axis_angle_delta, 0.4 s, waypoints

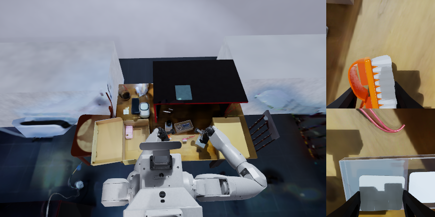R 452 -378 44, 7 11 -99, 83 -56 0, 53. L 467 -62 53, 9 -33 -94, -96 -29 1, 44. Camera -112 10 1491, 53 -3 -85, -5 -100 1

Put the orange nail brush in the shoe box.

right position: 1.2 -0.5 4.0; rotation: 0.73 -0.68 0.05 1.1; gripper: 5.0
left position: 0.2 0.5 2.7; rotation: 0.35 -0.93 0.12 0.8; gripper: 3.8
